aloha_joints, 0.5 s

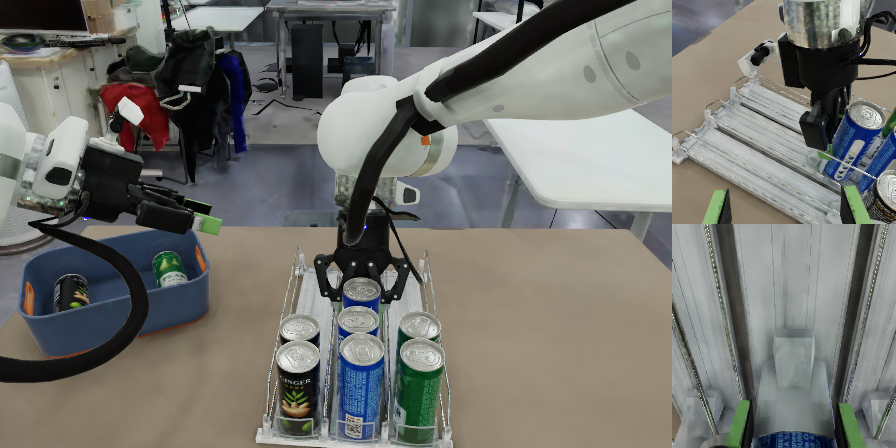R joints 21 22 18 -103 7 110 41, 423 -22 68, -34 2 -94, -7 -100 0, 48. L joints -21 -26 13 -152 -79 131 108, 442 186 225, 29 -85 -44, -90 -40 18, 64. Camera -153 20 558, 87 -1 -49, 0 -100 1
[-0.375, -0.448, 0.234, -2.647, -1.381, 2.291, 1.878, 0.78, 0.365, 0.385, 0.315, -1.802, 0.118, 1.917, 0.710, 0.58]

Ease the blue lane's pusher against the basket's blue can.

[-0.295, -0.364, 0.205, -2.545, -1.160, 2.326, 1.408, 0.78, 0.368, 0.355, 0.320, -1.844, 0.127, 1.937, 0.715, 0.76]
